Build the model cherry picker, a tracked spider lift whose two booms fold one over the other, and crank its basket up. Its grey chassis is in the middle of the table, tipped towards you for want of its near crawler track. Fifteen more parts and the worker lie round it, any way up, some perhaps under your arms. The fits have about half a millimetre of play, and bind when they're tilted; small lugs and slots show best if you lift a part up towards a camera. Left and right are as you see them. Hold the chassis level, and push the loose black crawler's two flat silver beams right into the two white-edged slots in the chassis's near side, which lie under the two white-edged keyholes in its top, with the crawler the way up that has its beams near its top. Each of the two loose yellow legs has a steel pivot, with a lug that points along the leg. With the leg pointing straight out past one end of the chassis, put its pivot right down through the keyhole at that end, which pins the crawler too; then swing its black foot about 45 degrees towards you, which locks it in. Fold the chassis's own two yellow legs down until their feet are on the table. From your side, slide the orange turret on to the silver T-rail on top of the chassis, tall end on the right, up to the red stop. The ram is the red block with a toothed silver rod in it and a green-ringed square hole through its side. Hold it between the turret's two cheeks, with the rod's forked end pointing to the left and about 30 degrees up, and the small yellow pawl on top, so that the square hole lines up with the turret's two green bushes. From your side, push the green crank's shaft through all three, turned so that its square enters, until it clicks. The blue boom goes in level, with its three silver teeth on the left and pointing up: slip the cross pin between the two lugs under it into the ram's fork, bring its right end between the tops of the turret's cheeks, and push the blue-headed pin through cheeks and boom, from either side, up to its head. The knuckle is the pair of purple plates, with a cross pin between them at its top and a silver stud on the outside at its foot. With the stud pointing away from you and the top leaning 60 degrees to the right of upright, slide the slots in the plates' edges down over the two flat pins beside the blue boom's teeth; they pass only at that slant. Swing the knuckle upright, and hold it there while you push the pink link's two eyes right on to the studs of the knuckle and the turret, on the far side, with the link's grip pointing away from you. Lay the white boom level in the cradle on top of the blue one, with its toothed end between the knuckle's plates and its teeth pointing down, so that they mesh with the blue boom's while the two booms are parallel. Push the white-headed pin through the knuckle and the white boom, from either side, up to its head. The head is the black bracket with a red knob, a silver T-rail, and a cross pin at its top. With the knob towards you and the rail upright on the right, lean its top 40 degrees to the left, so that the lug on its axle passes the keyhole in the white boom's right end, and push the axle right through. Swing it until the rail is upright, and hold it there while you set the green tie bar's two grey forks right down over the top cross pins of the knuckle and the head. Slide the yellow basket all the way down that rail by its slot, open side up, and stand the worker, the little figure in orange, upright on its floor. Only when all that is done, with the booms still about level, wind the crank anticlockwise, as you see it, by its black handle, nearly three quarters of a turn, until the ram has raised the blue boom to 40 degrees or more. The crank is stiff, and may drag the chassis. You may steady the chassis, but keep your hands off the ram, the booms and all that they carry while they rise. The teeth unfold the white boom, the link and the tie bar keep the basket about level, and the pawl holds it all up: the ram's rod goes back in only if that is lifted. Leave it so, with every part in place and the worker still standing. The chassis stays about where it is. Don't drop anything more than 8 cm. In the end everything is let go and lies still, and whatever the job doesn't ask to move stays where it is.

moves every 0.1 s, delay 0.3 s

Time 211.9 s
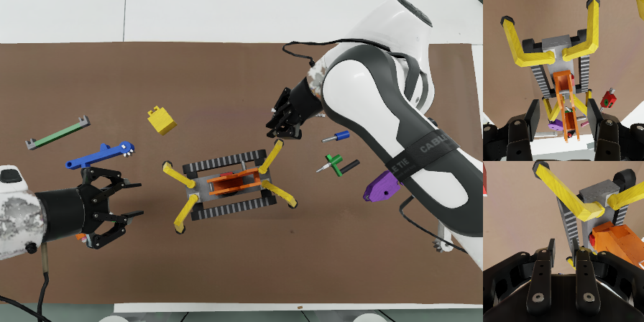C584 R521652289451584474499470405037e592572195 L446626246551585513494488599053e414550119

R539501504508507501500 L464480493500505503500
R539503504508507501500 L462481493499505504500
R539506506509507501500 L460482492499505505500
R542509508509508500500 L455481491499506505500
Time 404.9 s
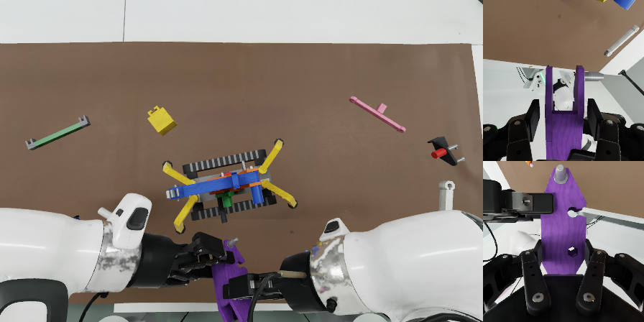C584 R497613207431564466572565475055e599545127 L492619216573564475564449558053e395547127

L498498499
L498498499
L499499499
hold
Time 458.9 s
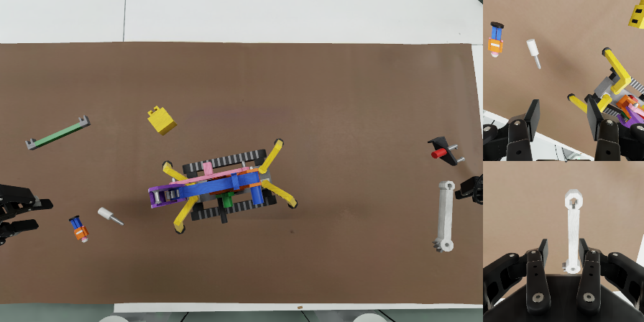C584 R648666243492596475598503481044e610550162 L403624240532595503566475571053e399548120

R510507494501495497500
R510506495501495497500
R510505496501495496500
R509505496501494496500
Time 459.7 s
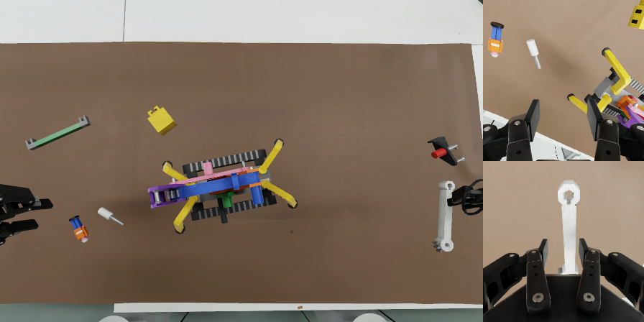C584 R649673239492596474598503481044e610550161 L403624240532595503566475571053e399548120

R510498502501495497500
R509497502501495497500
R509497502501495497500
R507498502501496497500
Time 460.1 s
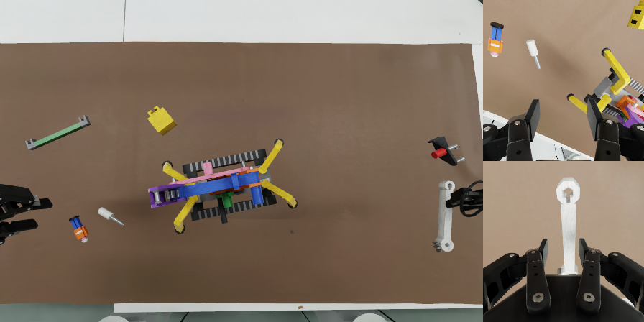C584 R649674238492596474598503481044e610550161 L403624240532595503566475571053e399548120

R504498502500497498500
hold
hold
hold
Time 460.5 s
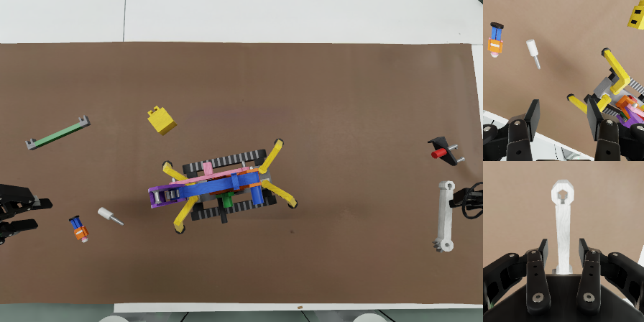C584 R652673238496597475599500484044e611550161 L403624240532595503566475571053e399548120

hold
hold
hold
R500509498
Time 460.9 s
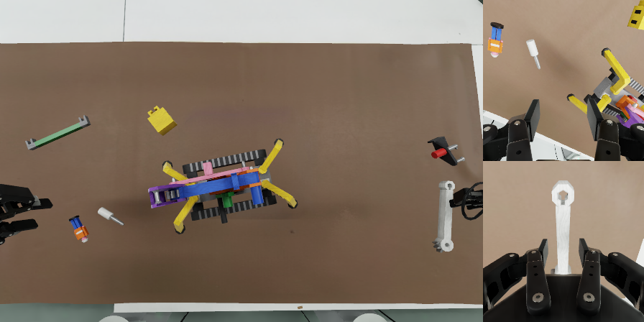C584 R651673239496597475599500485044e610550161 L403624240532595503566475571053e399548120

R499516496
R499522494
R499524494
R500522496
R501520498
R501519500
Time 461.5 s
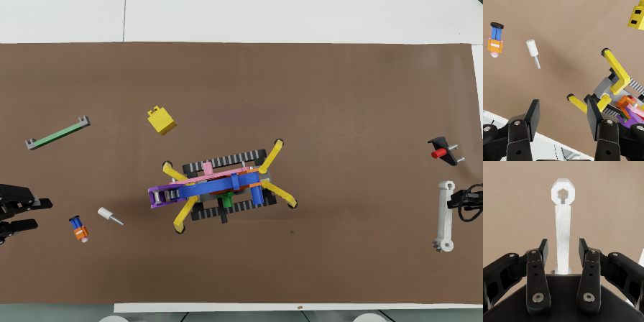C584 R651677237496597475599500485044e611550161 L403624240532595503566475571053e399548120

R502519500
R502519500
R502519500
R502516501
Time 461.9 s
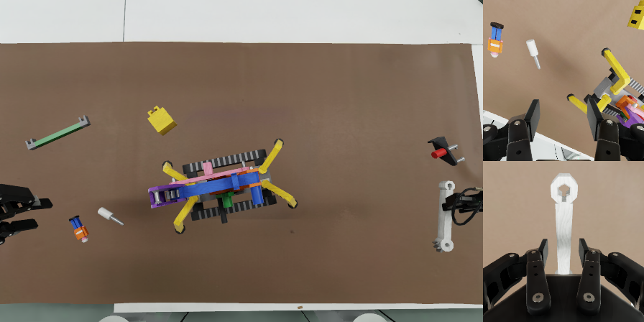C584 R651680236496597475599500485044e611550161 L403624240532595503566475571053e399548120

R502513502
R502510503
R502509503
R502508503
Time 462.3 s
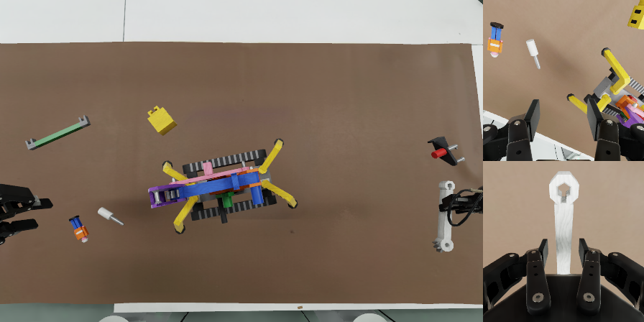C584 R651682235496597475599500485044e611550163 L403624240532595503566475571053e399548120

R501506503
R501503503
R501499504
R500498504
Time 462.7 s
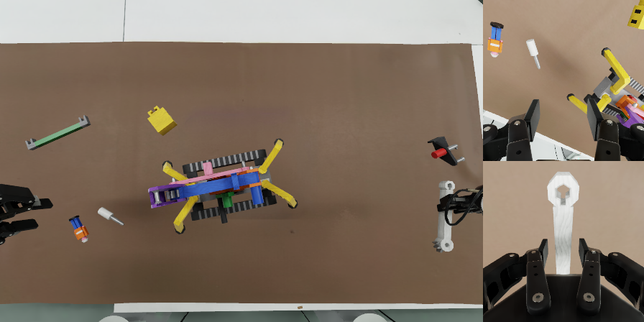C584 R651685235497597475599500485044e611551164 L403624240533595503566475571053e399548120

R500497502
R499498500
R498499499
R498499498
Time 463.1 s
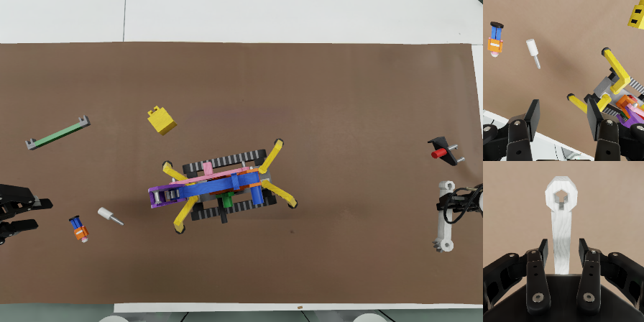C584 R651685236497597475599499486044e611551165 L403624240533595503566475571053e399548120

R498499498
R498499499
hold
hold
R499500500501500501460
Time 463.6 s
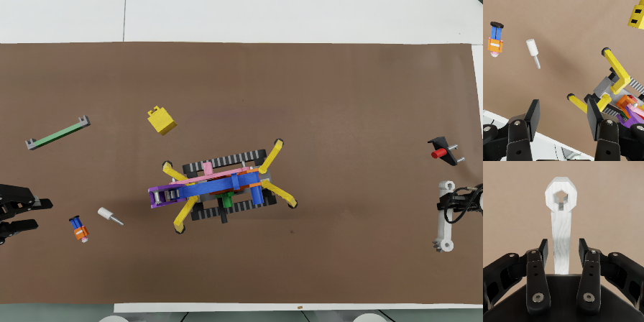C584 R651685236497597474599499485044e611551165 L403624240533595503566475571053e399548120

R499500500501500501460
R499500500501500500460
R499500500500500500471
R500500500500500500480
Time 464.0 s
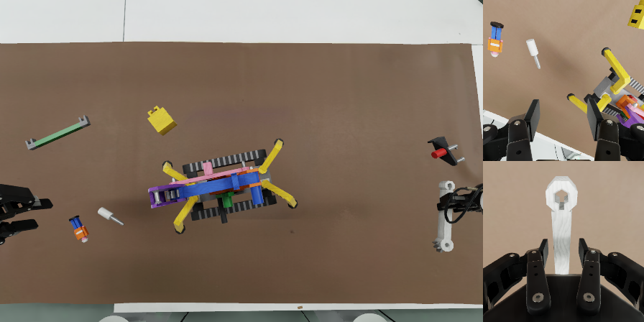C584 R651685236496597474599500486029e611551165 L403624240533595503566475571053e399548120

R499500500500500500480
R499500500500500500480
hold
hold
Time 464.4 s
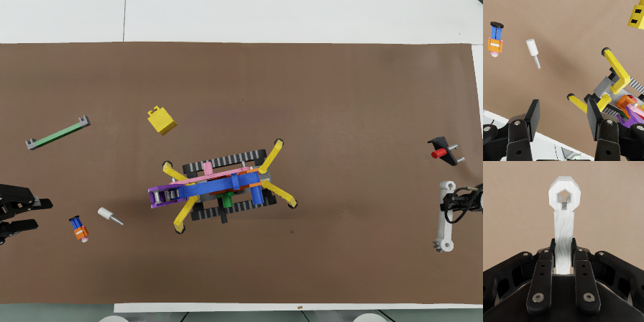C584 R651685236496597474599500486021e611551165 L403624240533595503566475571053e399548120

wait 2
R500497500
R500494500
R500487500
R500479500
R499468499
R499458499
R499465498
R499474497
R500486496
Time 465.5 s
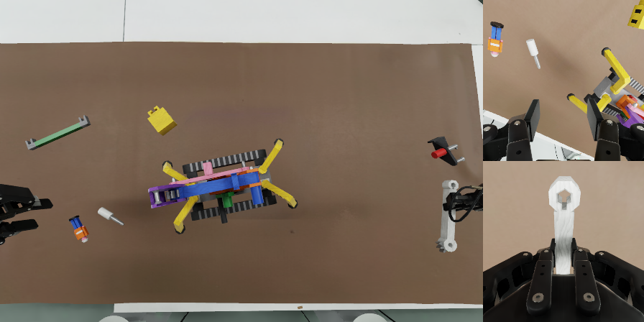C584 R651680236495596474599501485021e611551163 L403624240533595503566475571053e399548120

R500493495
R500496495
R500496495
R500496496
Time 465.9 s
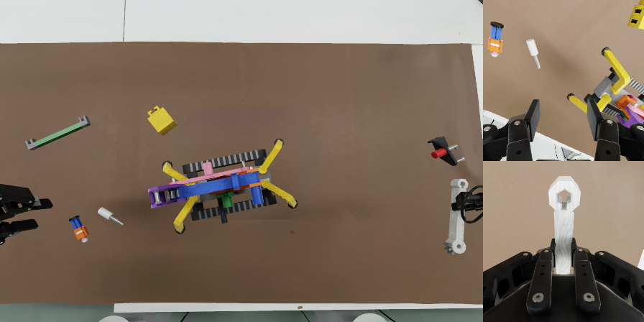C584 R651674237495597475599501485021e610550160 L403624240533595503566475571053e399548120

R501496496
R501496496
R501497497
R501499497
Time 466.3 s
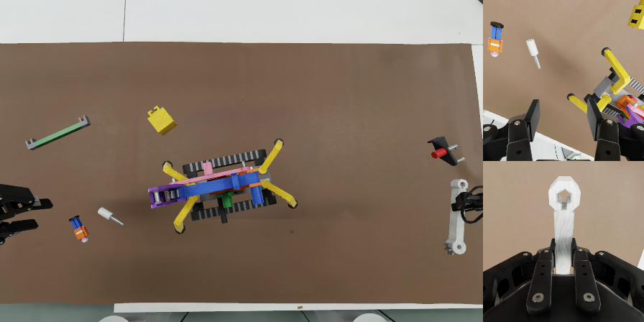C584 R651674236495597474599501485021e610549160 L403624240533595503566475571053e399548120

R501500497
R501501498
hold
hold
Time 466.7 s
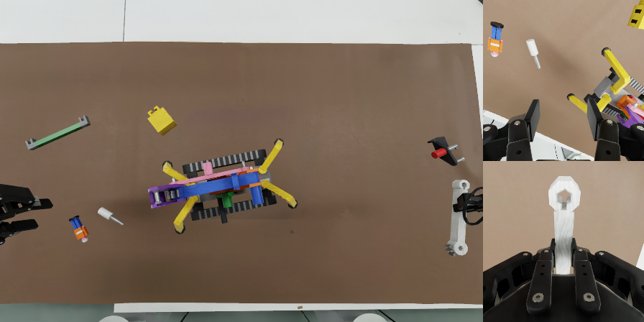C584 R651673236495597475599501486021e610549159 L403624240533595503566475571053e399548120

R501501501
R501501501
hold
hold
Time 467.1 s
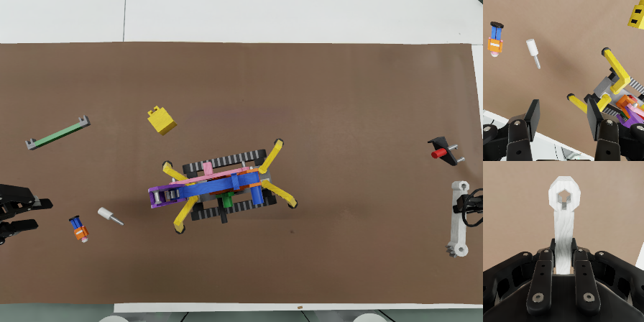C584 R651673235496597474599500486021e610549158 L403624240533595503566475571053e399548120

hold
hold
hold
hold
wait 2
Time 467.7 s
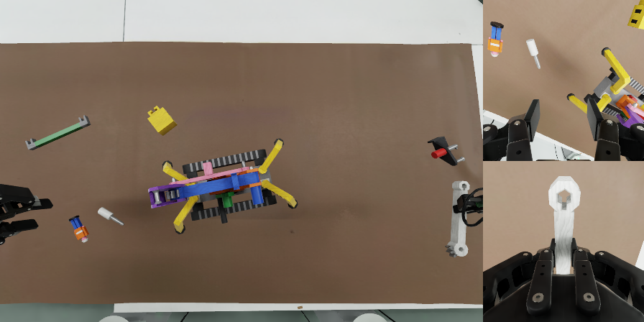C584 R651673235496597474599500486021e610549158 L403624240533595503566475571053e399548120

R492496501502508501490 L507492499506505496500
R484492502504516503490 L513485497512509493500
R475487502505521504490 L522474495517513491500
R467482502506524507490 L527466491520514492500
R469484502506519507490 L524471490518511494500
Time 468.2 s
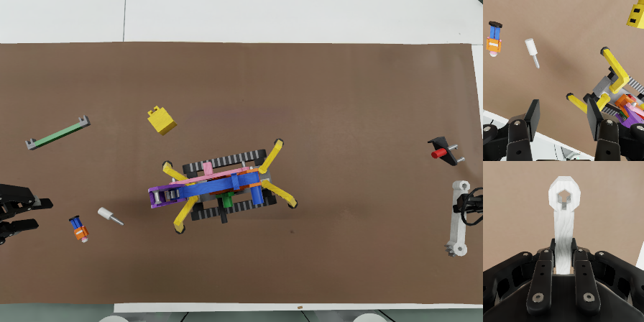C584 R651673236496597475598499480021e610549157 L405623240535593504566472569053e399548119

R467482501505518507490 L526471487518510495486
R465482501504518508490 L528472487518510495486
R461481501504519508490 L530470488519510495487
R468485501503513508490 L522479490515507497500
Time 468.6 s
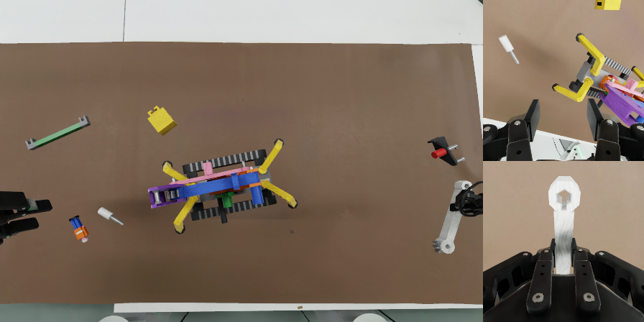C584 R644669236490598481592502461021e609547153 L412613240544589512571458556052e398550113

R465483500503513508490 L522479491515506497500
R462480501503514508490 L525477491516507497500
R456477502503517509490 L530473492517508496500
R462480501502513508490 L524479492515506497500
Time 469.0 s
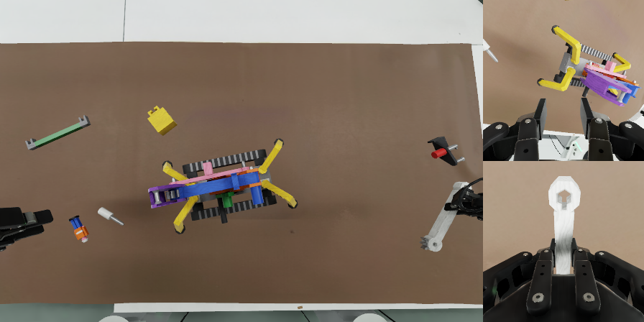C584 R637666237484598486585507448021e607546147 L420604238549585519573448545039e397552106

R460478501502513508490 L525478492515506498500
R457476501502514509490 L528477492516506498500
R452474502502517510490 L533474493517506498500
R459477501502513509490 L526480493515505499500
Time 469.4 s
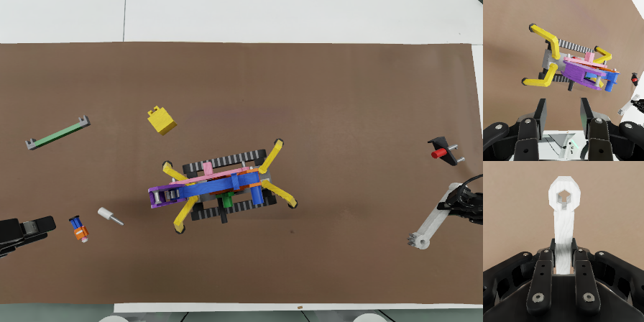C584 R629661237479597490577510437021e606545142 L428595237554580524573441535039e395554101

R458476500501513508490 L526480493515505499500
R455474500501514509490 L528478494516505499500
R450471501501516510490 L532475495518505498500
R457475501501512509490 L526480495515504499500
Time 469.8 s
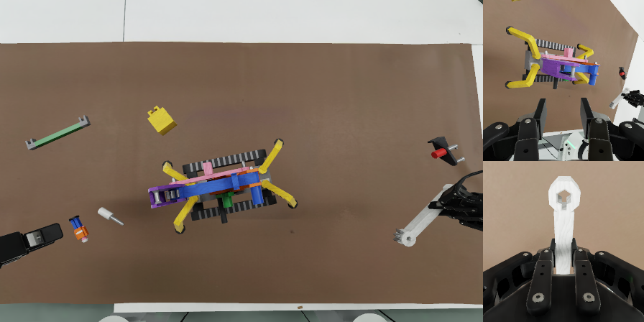C584 R619656238473596494567514427021e604545136 L437587236558576530573435524039e394556098

R457474500501512509490 L527480495516504499500
R455473500501513509490 L529479497517505499500
R450471501501514510490 L534476498519505499500
R457475501501511509490 L527482497516504499500
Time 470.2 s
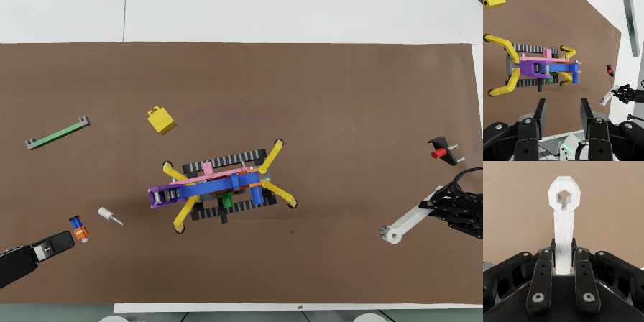C584 R608650239469595498556517419021e603545131 L446580235561571535572432513039e392557095

R457474500501511509490 L527483498517504499500
R455473500500512510490 L528484500518504499500
R451470501500514511490 L532483502520505500500
R459474500500511509490 L525489501516504500500
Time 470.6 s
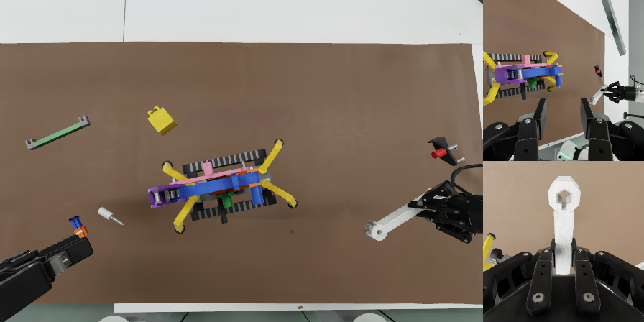C584 R597644239464593503545520413021e602546125 L456573235565564541570429501039e391558094

R458473500500511509490 L525495504517503500500
R456472500500511510490 L525499509518503500500e501500500
R451470501500513511490 L529501513519503501500
R459475501500510509490 L523504512516502502500
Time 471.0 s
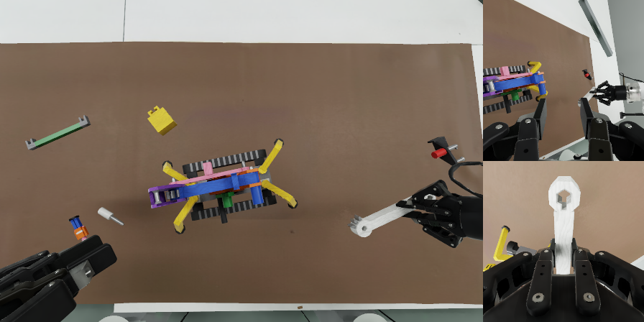C584 R587638240460591506534521408021e601546121 L466567236568557546569428487039e390558095

R458474501500510509490 L524512517511501502500
R457473502500511510490 L525517522508500502500
R452471504500513511490 L529522527507500501500
R460475503500510509490 L524519524506500502500
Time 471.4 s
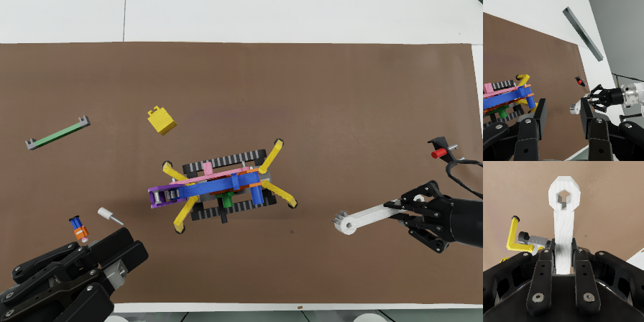C584 R576632240455589509523521405021e600547117 L474566238570550551567430476039e390556097

R459474503500510509490 L515512518505500502500
R457471503500511510490 L506503511505500501500
R452468504500513511490 L501497507505500501500
R460472503500510510490 L498496503506499501500
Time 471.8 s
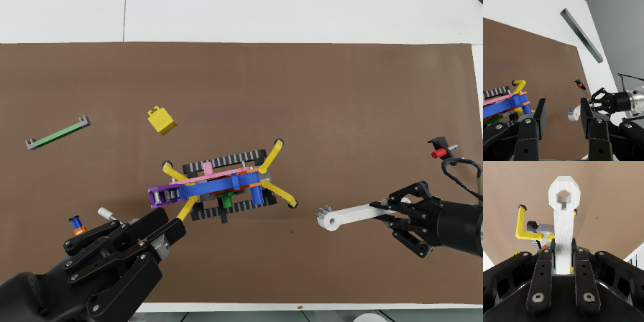C584 R565627240452587513511520403021e599548114 L482573243570550551568431475039e392553103

R459471503500510510490 L498498502505499501500
R457470504499511511490 L497499502505499501500
R452467505498512512490 L498500501504500501500
R459471504499509510490 L498502500503500501500
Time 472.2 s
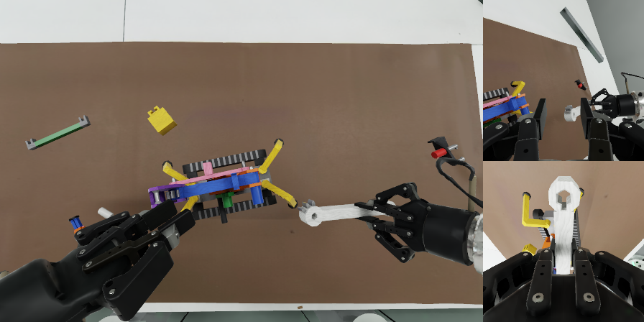C584 R555621240448584517499519402021e598548111 L483572245570549552567431474039e392552105

R457469505499509511490 L498503500
R455467505498510512490 L498504499
R451465505498512513490 L498503498
R458469504498509511490 L499501498
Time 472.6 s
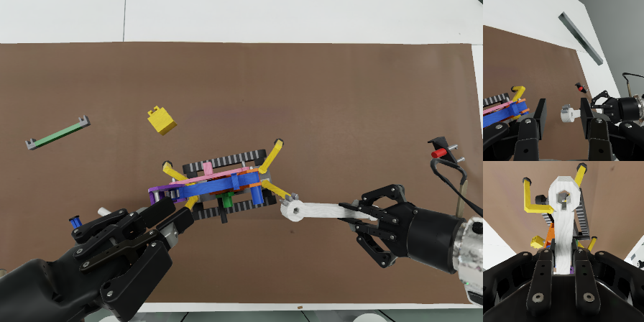C584 R545616241445581521487517402021e597549109 L483572245570548553568432472039e392552105

R457469504498510512490 L499500498
R456467504497511513490 L499499498
R451465505497512515490 L499499498
R460470503498509512490 L499499498
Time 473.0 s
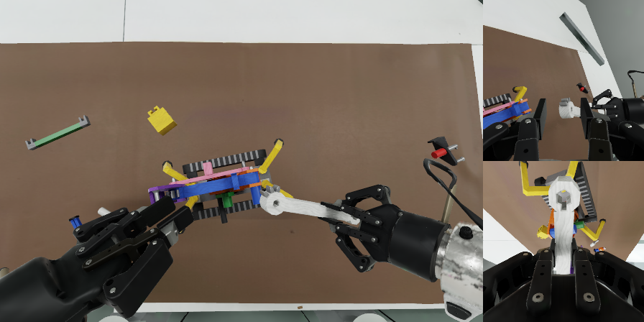C584 R534610242441577525475513404021e597549109 L483573245570548553568432472039e392552105

R459470503497509513490 L499499498
R457468504496510514490 L499499498
R455467504495511515490
R451466504494512517490
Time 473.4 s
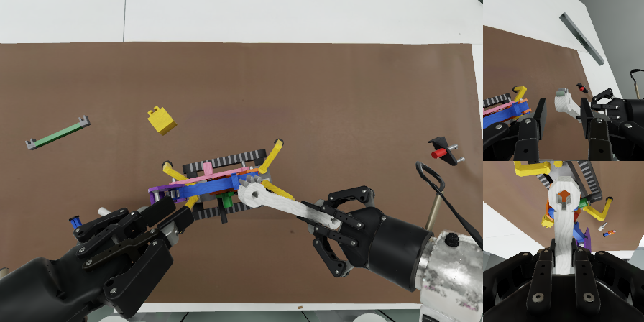C584 R524604242437572530464507407021e596550108 L483572245570548553568432472039e392553105

R449466505494513518490
R456471505494511517490
R459474506494510517490
R463476507493509517490
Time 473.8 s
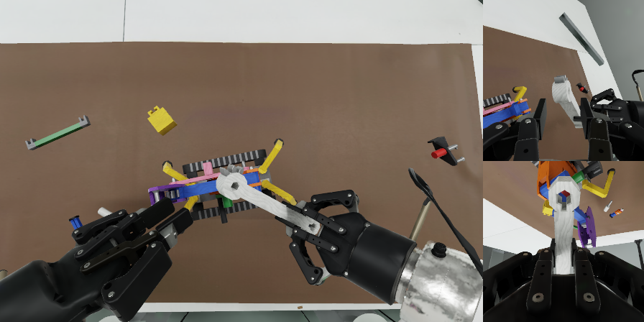C584 R513597242433566536451498413021e595550107 L482572245570548554568432472039e392553104

R465478508493509516490
R470482508495506513490
R471484508495505512490
R473485508495504512490
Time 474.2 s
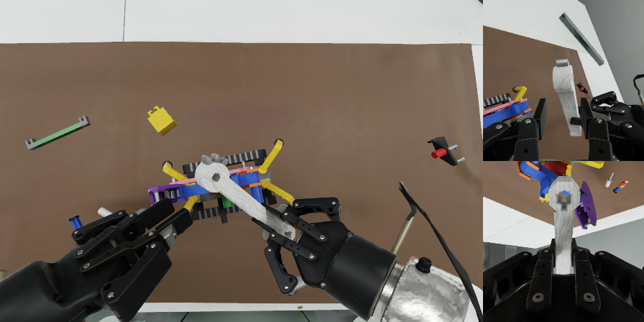C584 R505592242430559540442487419021e594550107 L482572245570548554568432472039e392553104

R474485509496503511490
R475486509496503511490
R475486508496502510490
R475487508496502510490
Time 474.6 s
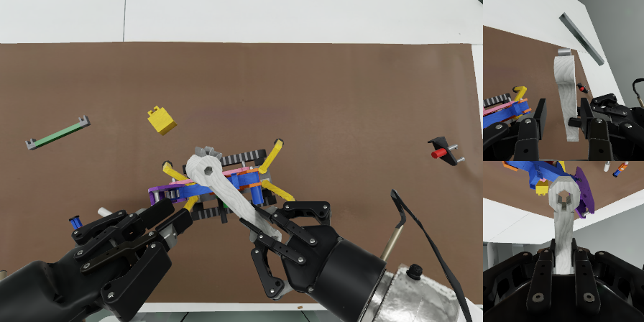C584 R501590242429555543439480424021e593550107 L482572245570548554568432472039e392553104

R475486508496502510490
R478488508497502509490
R480489507498501508490
R483491507498500507490
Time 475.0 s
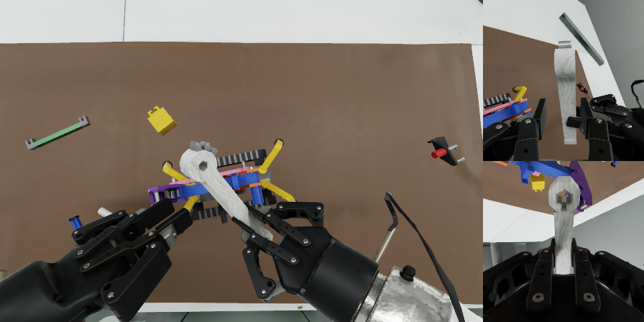C584 R499588243427553544437475426021e593550108 L482572245570548554568432472039e392553104

R484491507498499506490
R484492507498499505490
R485492507499499505490
R486493506499499504490
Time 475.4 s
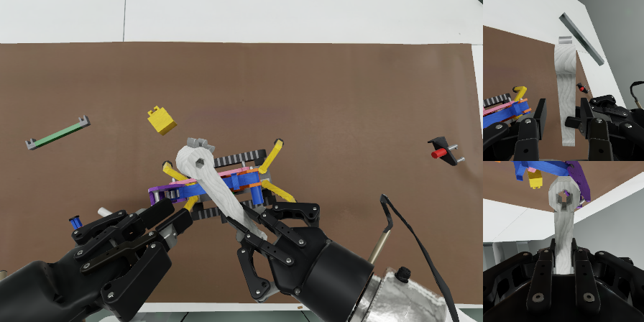C584 R498588243427552545436473428021e593550109 L482572245570548554568432472039e392553104

R491496506500499503490
R496498504
R500499503
R502499501
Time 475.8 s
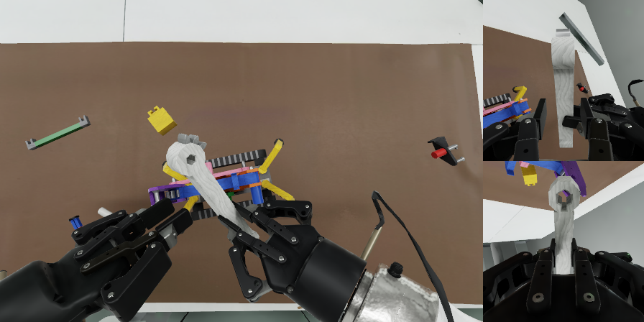C584 R494586244425549544438469428021e593549111 L482572245570548554568432472039e392553104

R503499499
R502499498
R502500498
R502500498
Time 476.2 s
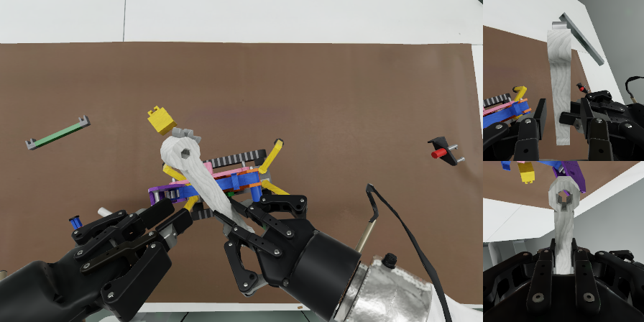C584 R493586245424548543439469427021e592549113 L482572245570548554568432472039e392553104

R502500498
R502500498
R502500497
R502500497
R502500497
R502500497
R502500498
R502500498
R502501498
R502502498
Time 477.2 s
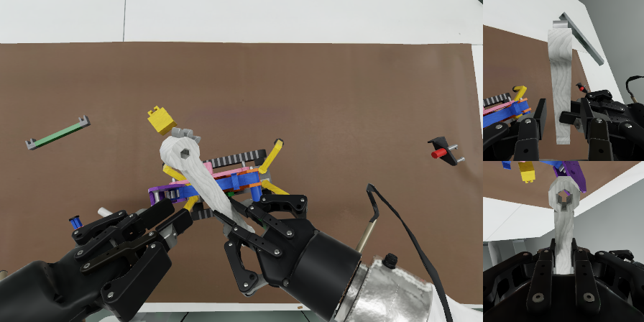C584 R493585245424548544439470427021e592549112 L482572245570548553568432472039e392553104

R502502498
R501502499
hold
hold
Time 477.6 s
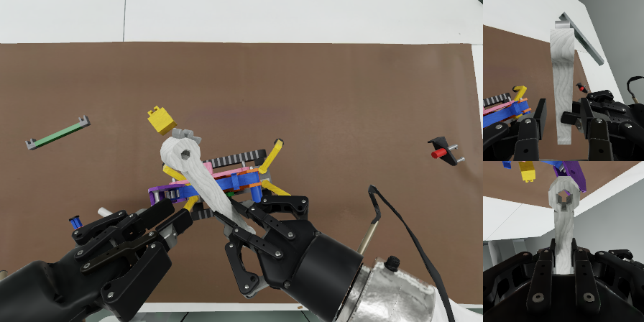C584 R494585245424548544439470427021e592549112 L482572245570548553568432472039e392553104

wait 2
L503502503
L507505506500499498500
L510507509
L512509512
L512510515
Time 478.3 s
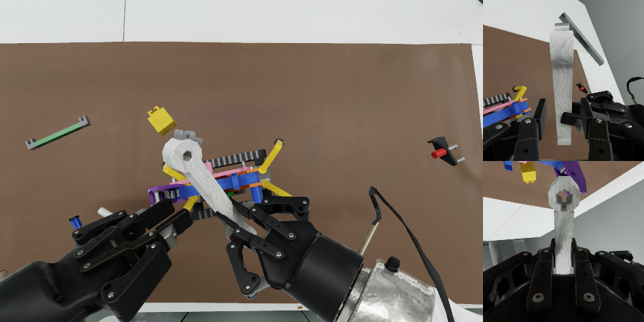C584 R494586245424548544438470427021e592549112 L483572245570548553568432472039e392553105

L513509516
L513507516
L512505515
L511504514503500501500
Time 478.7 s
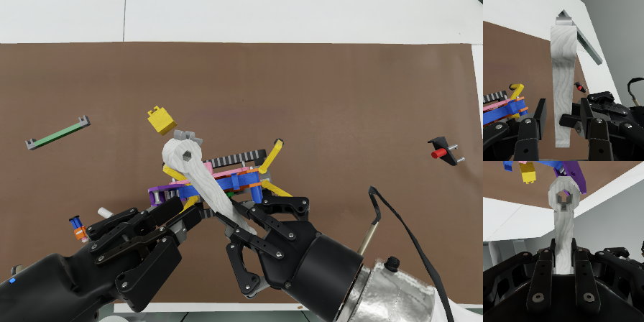C584 R494586244424548544439470427021e592549112 L485575246571548552566430474039e392552107

L510503513503500501500
L510503513504500501500
L510504513504499501500
L509503512504499501500
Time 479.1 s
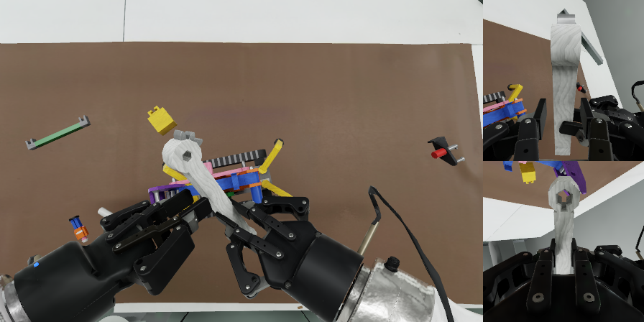C584 R494586244424548544439470427021e592549112 L488577248571548552566430475039e393550110

L507502510504499501500
L504500509504500501500
L503500508504500501500
L502500507503500501500
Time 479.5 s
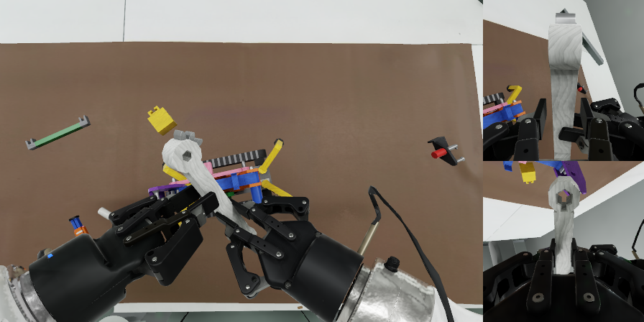C584 R494586244424548544439470427021e592549112 L489578249571548552567430475039e394550112

L502500507503500501500
L502500506
L502500505
L502500503
